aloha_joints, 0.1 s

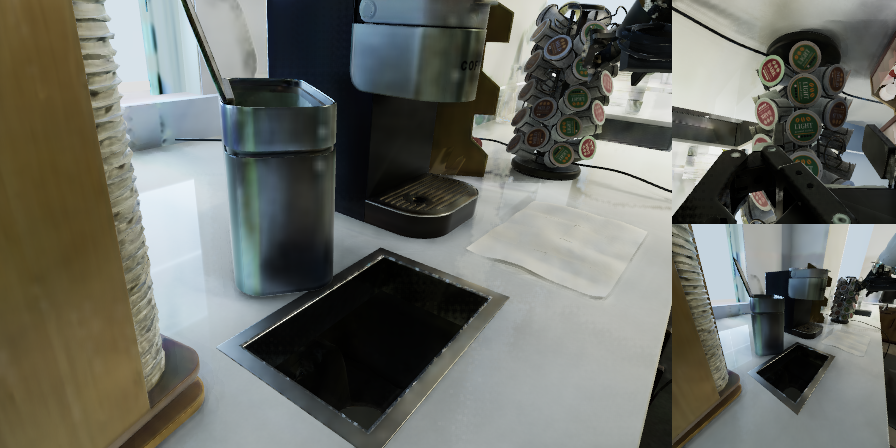R joints -64 -18 15 -144 -65 163 83, 377 -430 229, 21 -73 -65, 96 29 -2, 62. Camera 427 454 297, 41 -81 -42, -89 -46 4
[-1.111, -0.314, 0.262, -2.506, -1.133, 2.853, 1.441, 0.70]

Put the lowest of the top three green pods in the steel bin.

[-1.243, -0.183, 0.336, -2.377, -1.625, 2.916, 1.858, 0.70]
